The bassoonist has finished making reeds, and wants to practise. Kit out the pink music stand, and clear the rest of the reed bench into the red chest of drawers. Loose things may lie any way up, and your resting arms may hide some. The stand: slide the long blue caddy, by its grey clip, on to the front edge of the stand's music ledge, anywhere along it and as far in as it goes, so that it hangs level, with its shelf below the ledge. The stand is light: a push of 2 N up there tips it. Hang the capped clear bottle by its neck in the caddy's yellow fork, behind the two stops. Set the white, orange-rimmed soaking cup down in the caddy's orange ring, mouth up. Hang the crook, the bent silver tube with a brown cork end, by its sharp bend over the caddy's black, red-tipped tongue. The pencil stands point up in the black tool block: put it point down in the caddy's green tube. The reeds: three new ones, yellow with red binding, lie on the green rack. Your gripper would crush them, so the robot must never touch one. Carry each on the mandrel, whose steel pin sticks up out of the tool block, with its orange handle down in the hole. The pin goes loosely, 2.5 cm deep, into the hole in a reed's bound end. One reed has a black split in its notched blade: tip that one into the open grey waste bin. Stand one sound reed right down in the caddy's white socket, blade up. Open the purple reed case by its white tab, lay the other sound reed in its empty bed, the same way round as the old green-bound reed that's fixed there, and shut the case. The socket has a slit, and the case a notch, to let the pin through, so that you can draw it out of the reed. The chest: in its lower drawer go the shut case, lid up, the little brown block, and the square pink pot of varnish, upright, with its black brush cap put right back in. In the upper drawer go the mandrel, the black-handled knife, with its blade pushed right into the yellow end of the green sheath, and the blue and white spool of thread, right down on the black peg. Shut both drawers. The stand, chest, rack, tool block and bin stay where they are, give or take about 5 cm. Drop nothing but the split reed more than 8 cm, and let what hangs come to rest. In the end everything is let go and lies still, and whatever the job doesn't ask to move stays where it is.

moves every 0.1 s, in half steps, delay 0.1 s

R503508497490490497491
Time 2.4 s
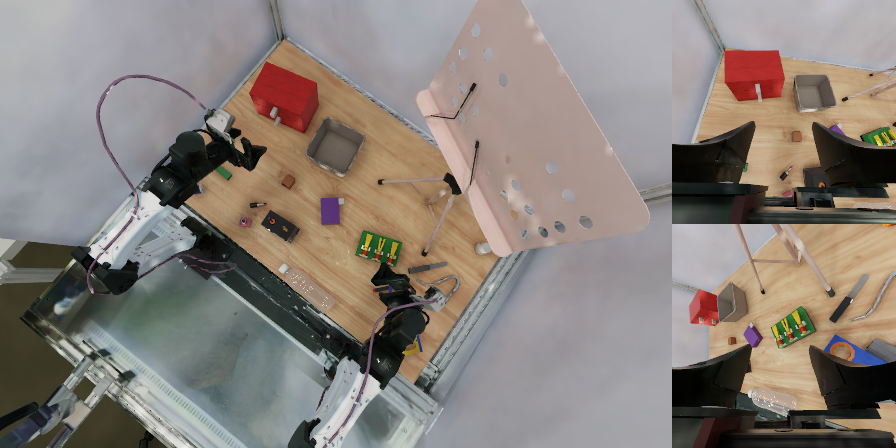C581 R544725250530550581563553444091 L446707341559534573580484442090

R505516491481480494491
R508524488471470492493
R510516486468462489500
R508508488469454485500
R504508487467450484500
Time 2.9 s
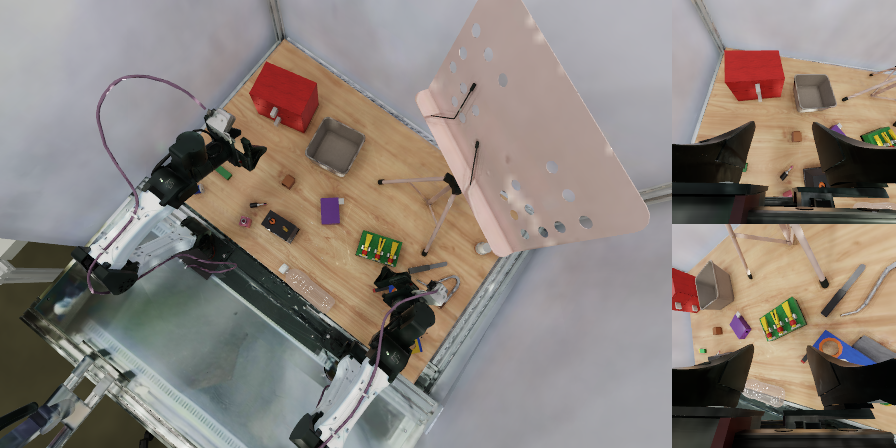C581 R546732248522562575569545443083 L446707341559534573580484442090

R503506484468450482500
R503508484467450484500
R506514481467450484500
R506514479467450486500
R509514478465450485500
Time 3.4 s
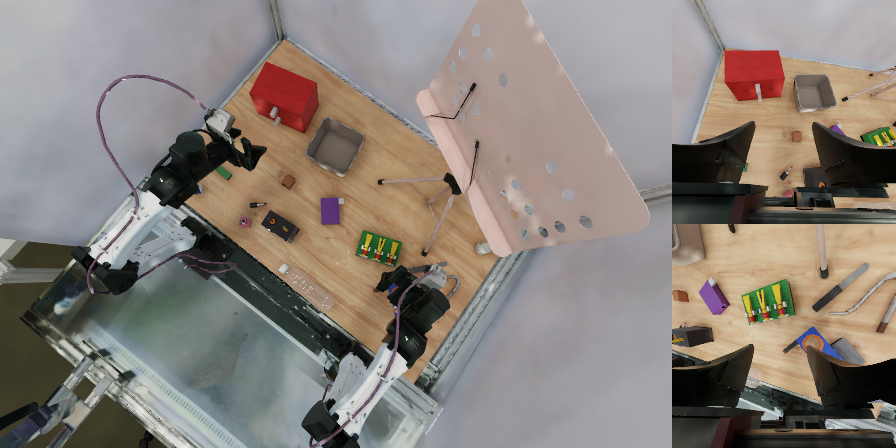C581 R547737245508577563585528455083 L446707341559534573580484442090

R509514478465452485500
R511514476465452485500
R512518474463454485500
R511516476461452484500
R511518476461452484500
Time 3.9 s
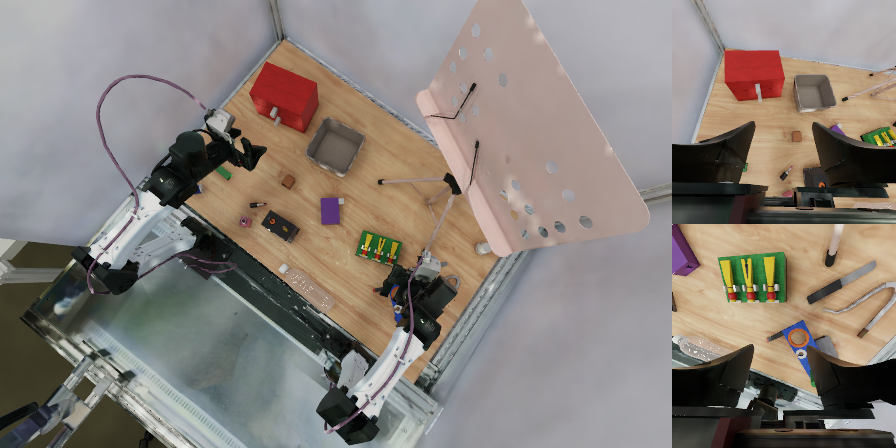C581 R549742241497589546595516474083 L446707341559534573580484442090

R512516474461452484500
R514516473459452484500
R514516473459452484500
R516514473458452486500
R517514472458454486500
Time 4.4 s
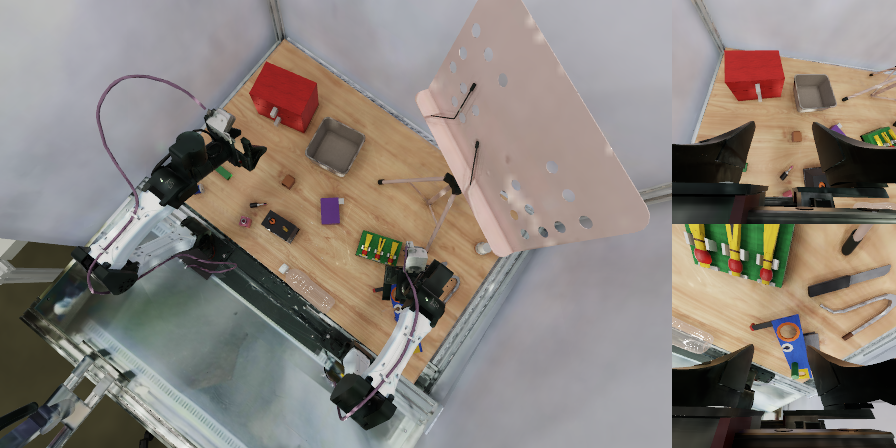C581 R551748238494597522600506498083 L446707341559534573580484442090

R517512472458454486500
R513514479468464489500
R511514484478474491500
R509512490487484494500
R507512492491490495500
